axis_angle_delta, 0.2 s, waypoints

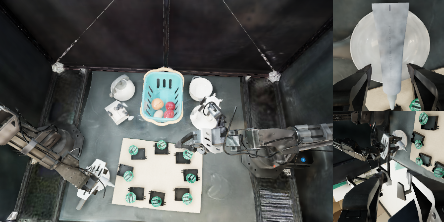R -35 -68 336, 0 82 -57, 0 -57 -82, 33. L -142 258 46, 2 5 -100, 93 -37 0, 51. Camera -149 -20 959, 34 1 -94, 4 -100 1

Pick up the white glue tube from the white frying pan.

right position: 0.0 0.0 0.0; gripper: 3.2
left position: 0.2 0.2 -0.2; rotation: 0.73 -0.65 -0.23 0.4; gripper: 5.0
